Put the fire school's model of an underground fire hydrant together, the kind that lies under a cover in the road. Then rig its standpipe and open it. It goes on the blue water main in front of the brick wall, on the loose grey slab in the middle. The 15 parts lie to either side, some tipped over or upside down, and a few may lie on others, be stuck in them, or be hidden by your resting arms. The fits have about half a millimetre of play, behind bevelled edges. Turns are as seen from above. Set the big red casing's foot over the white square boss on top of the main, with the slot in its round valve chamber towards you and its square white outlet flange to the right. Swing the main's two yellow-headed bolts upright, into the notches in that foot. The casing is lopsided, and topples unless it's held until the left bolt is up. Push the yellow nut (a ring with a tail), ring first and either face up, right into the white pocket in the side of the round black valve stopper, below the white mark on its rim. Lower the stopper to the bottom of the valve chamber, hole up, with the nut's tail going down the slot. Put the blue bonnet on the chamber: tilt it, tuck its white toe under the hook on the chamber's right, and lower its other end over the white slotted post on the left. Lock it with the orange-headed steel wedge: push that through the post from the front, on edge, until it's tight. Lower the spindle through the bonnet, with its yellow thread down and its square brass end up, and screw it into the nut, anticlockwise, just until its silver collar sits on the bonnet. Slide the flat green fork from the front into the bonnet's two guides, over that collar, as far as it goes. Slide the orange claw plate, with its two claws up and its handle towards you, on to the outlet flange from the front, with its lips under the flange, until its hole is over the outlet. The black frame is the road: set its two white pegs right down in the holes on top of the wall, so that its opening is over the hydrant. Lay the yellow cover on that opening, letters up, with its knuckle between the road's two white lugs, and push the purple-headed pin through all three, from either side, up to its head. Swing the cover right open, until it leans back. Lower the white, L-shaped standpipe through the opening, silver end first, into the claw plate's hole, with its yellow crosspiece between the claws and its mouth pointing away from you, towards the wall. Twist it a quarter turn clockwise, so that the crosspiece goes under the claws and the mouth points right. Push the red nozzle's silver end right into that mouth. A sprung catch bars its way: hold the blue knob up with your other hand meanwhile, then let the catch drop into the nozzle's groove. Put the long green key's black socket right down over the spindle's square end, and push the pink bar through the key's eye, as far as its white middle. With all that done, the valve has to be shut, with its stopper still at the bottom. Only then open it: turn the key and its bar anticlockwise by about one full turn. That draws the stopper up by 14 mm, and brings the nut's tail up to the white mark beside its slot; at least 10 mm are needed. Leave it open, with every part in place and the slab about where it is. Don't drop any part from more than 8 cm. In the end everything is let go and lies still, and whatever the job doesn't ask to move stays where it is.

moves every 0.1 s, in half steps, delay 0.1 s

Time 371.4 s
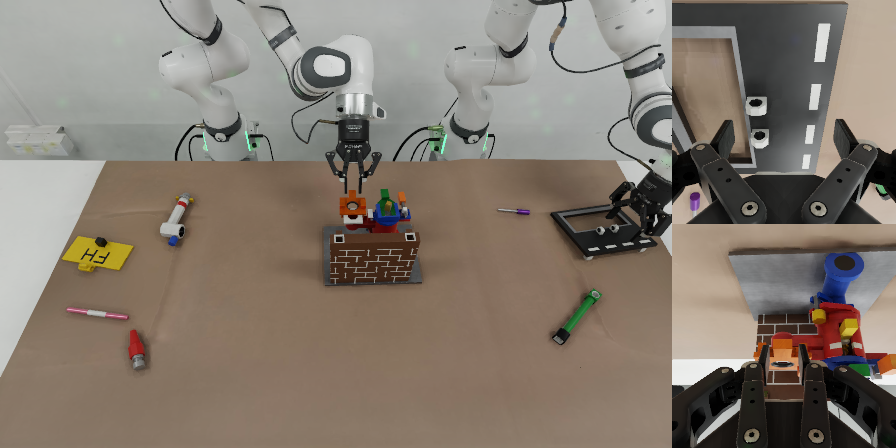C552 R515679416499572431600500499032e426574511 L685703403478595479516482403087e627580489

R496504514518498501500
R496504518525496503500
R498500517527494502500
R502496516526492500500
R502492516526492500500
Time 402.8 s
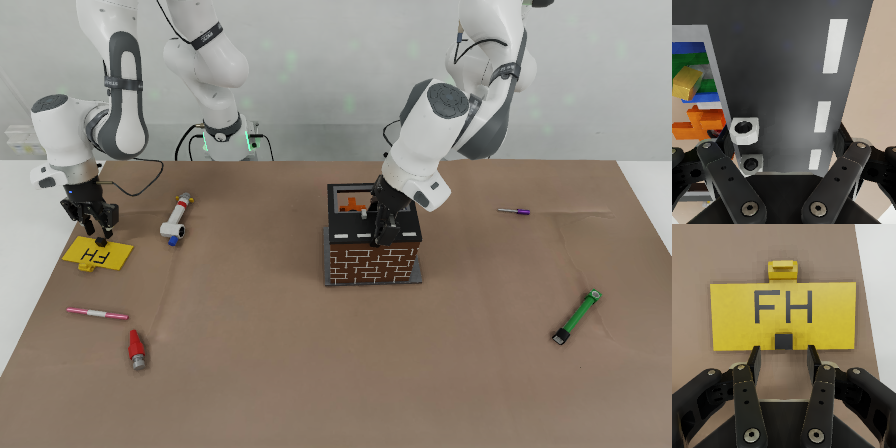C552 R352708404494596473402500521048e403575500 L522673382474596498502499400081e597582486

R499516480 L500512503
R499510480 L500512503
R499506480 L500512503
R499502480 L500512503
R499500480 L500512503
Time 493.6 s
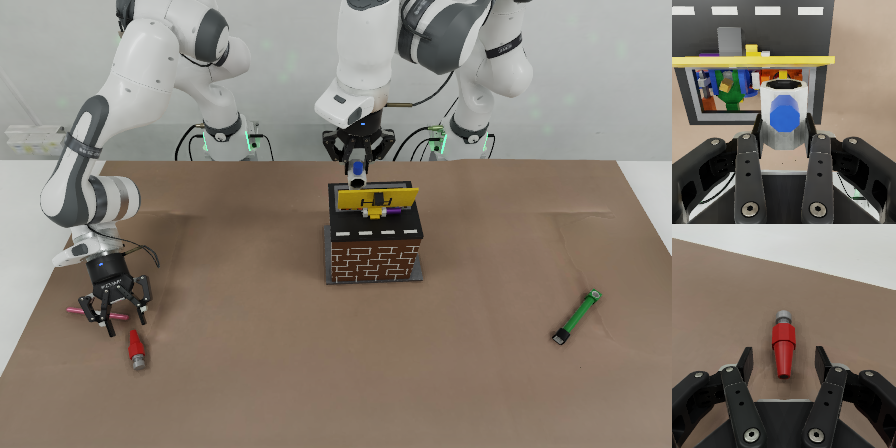C552 R392706338536550421409500458063e421597461 L514644400499600502400499496037e590582491

L503518500
L503514500
L503510500
L503504500
hold
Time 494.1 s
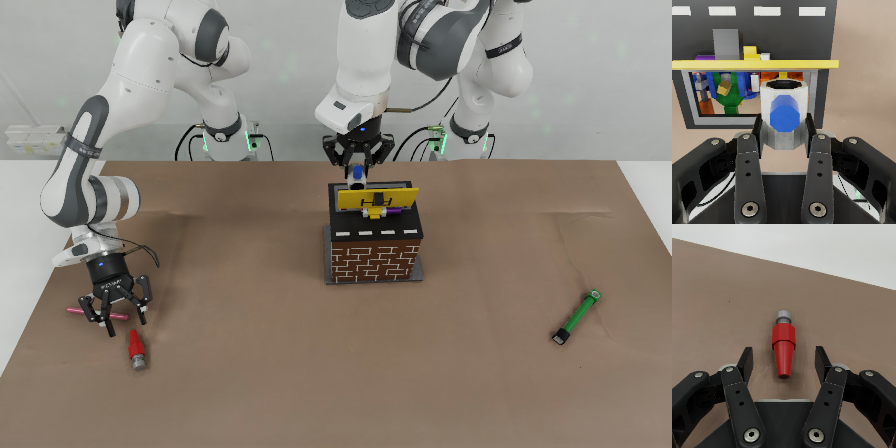C552 R392706338536550421409500458063e421597461 L514646400499600503400499496037e590582491

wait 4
L503502500
L503506500
L503508500
L503508500
L503508500
L503508500
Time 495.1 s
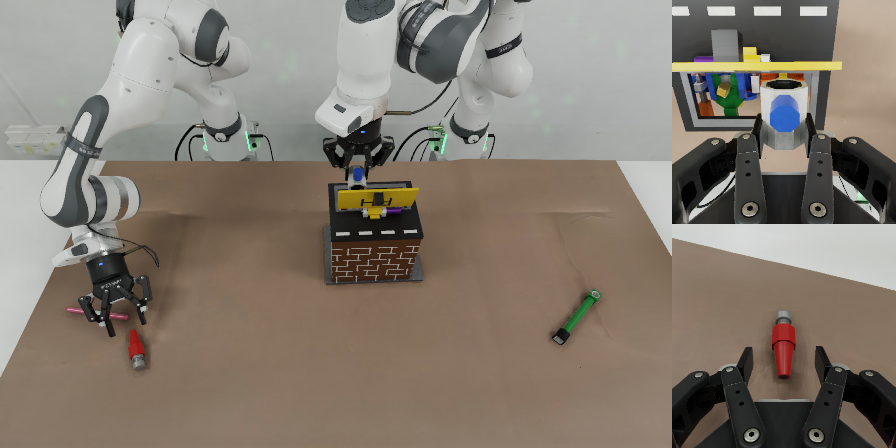C552 R392705338536550421409500458063e421597461 L514648400499600503400499496037e591582491

L501510502
L501510502
L501512502
L501512502
L501512502
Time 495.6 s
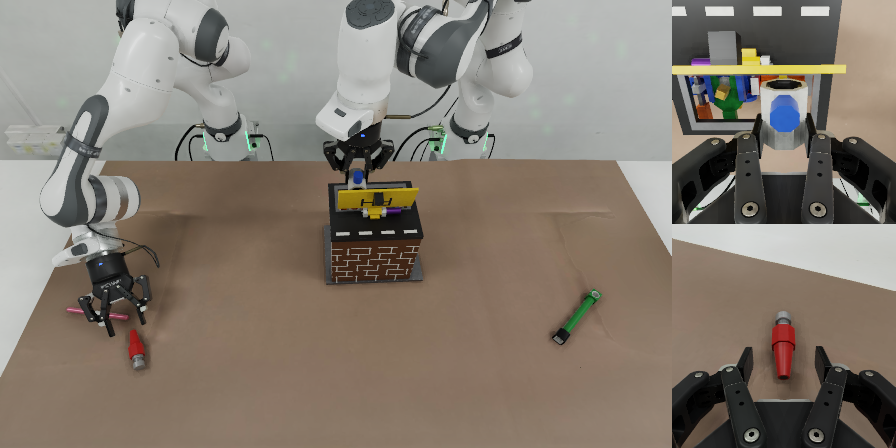C552 R392705338536550421409500458063e421597462 L514650400499600502400499496037e591582491

L500512503
L500510503
L500510503
L500510503
L500510503
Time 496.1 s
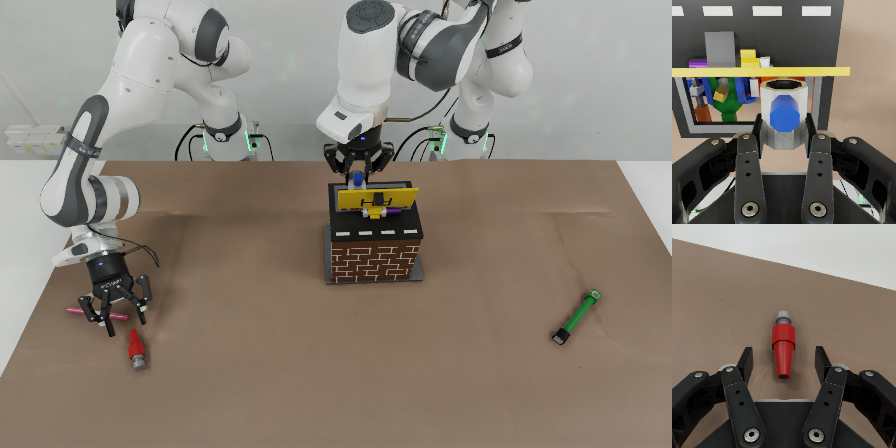C552 R392705338536550421409500458063e421597462 L514651400499600502400499496037e591582491

L500510503
L500510503
L498510501
L498510501
L498510501
L498510501
L500508500503508500490
L500506500503514500490
L500506500503524500490
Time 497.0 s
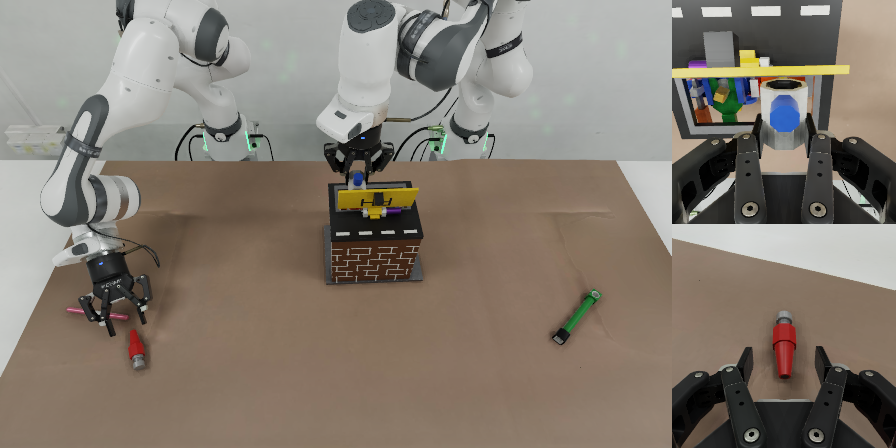C552 R392705339536550421409500458063e421597462 L514651400498600502400498499037e591582492

L500506500503530500490
L499506498503544500490
L499506498504554502490
L499506498504564502490
L499506498504570502490
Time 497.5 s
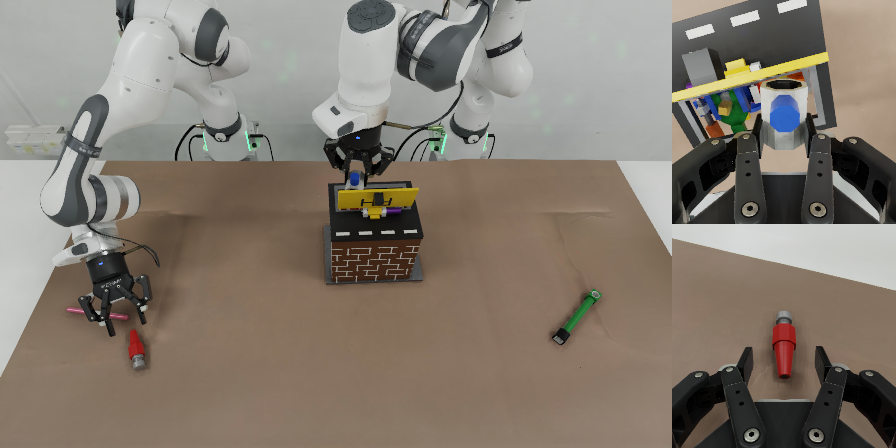C552 R392705339536550421409500458063e421597462 L514651400498600502403498525037e591582492

L499506498503576500490
L499506498503580500490
L499506498503582500490
L499506498503582500490
L499504498503580500490
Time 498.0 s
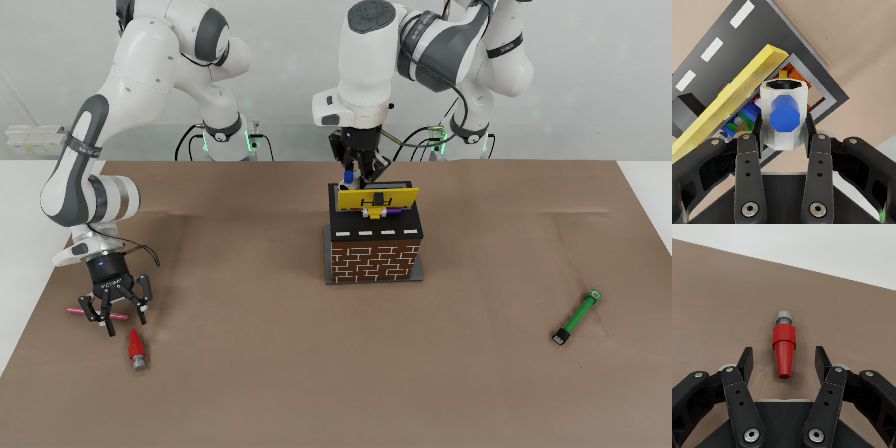C552 R392705339536550421409500458063e421597462 L515651400498600503429497570037e592582491

L499504498503578500490
L499504498503574500490
L499504498503570500490
L500504497503560500490
L500504497503552500490
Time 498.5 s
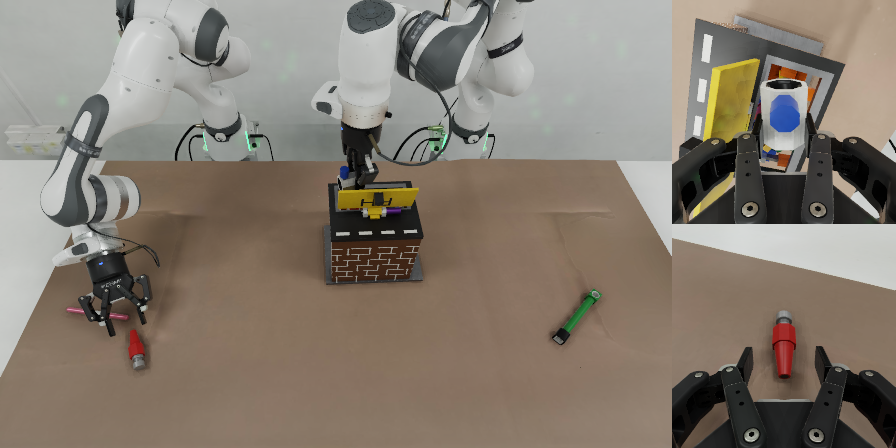C552 R392705339536550421409500458063e421597462 L515651400499600503472497596037e592582491

L500504497504542499490
L500504497504534499490
L499504496503524498490
L499504496503516498490
L499504496503510498490
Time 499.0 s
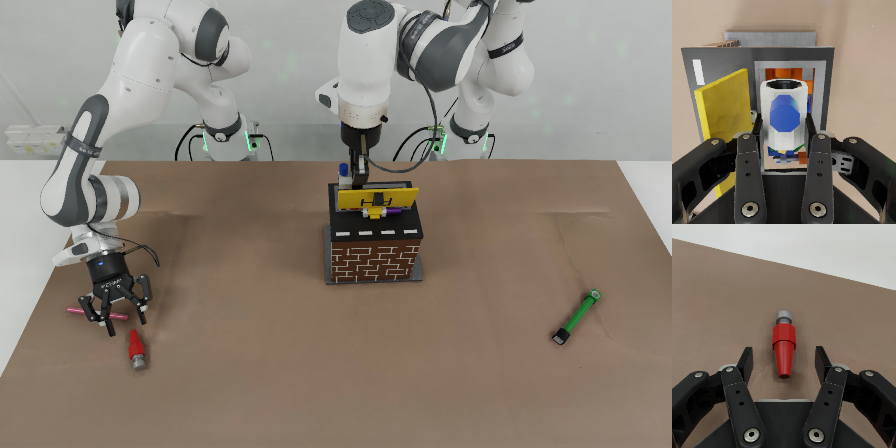C552 R392705339536550421409500458063e421597462 L515651400499600503497497600037e592582491

L499504496504506499490
L499504496
L501504494
L501504494
L501504494
L501504494
L501504494
R504506492 L501504494
R508512484 L501504494
R512518473 L501504494
R513522464 L501504494
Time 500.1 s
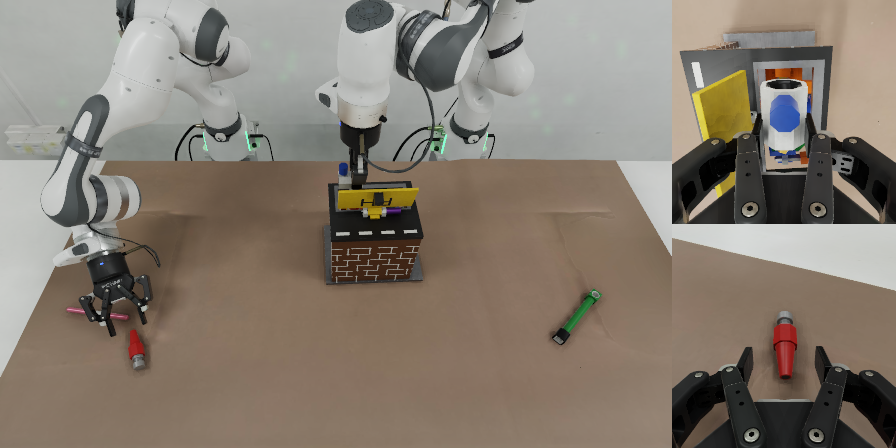C552 R392705338536550421409500458063e421597462 L514651401499600503499497600037e592582491

R510526461 L501504494
R506528457 L501504494
R504530456 L501504494
R504530456 L501504494
R502530458 L501504494
